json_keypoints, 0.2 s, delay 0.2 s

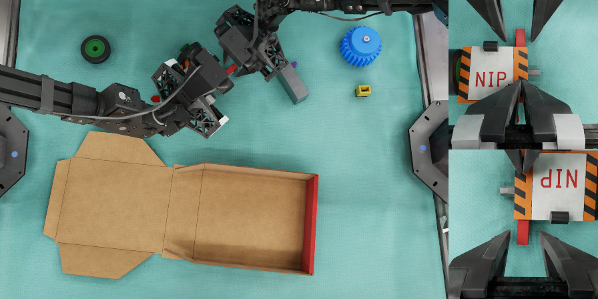R 184 -26 23, -20 44 -87, 73 67 17, 31. L 129 24 43, 56 -43 -71, -72 -67 -16, 0. Camera -160 13 786, 22 -2 -98, -1 -100 2
{"right": {"points": [208.6, -79.6, 127.9, 165.6, -43.4, 18.8, 202.7, -9.5, 27.4]}, "left": {"points": [62.4, 74.9, 128.1, 122.1, 17.0, 41.0, 136.5, 30.4, 44.3]}}

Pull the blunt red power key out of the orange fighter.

{"right": {"points": [204.0, -77.1, 127.9, 160.3, -41.9, 18.6, 197.8, -6.6, 27.5]}, "left": {"points": [64.7, 78.3, 116.2, 124.4, 22.3, 27.9, 138.8, 35.7, 31.3]}}
